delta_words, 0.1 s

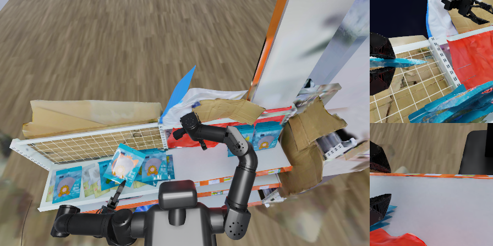R 104 1077 550, 37 91 -21, -22 30 93, 36. L -408 1219 383, 42 -26 87, -33 85 41, 11. Camera 1375, -1 83 56, 100 2 0

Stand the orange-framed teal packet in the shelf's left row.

R left 31 up 19 near 12 tipnear 3 cw 2 tipleft 12 open 1 L right 66 down 2 near 3 tipaway 5 cw 8 tipleft 8 close 11
